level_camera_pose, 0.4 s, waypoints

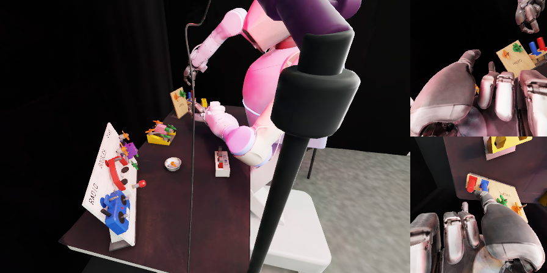R -100 412 1311, 18 96 20, 58 6 -81, 31, tips -53 -68 199, -48 -108 199, -28 -75 101, -8 -76 93, 11 -84 84. L -79 397 948, -42 -51 75, -16 86 49, 34, tips -49 74 196, -47 116 195, -28 79 96, -7 80 91, 13 87 82. Camera 597, 0 55 83, 100 0 0
R475603578518596520558506419031t500500500i500500500m500500500r500500500l500500500 L480599487458449575484586549034t500500500i500500500m500500500r500500500l500500500

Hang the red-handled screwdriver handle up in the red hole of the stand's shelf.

done
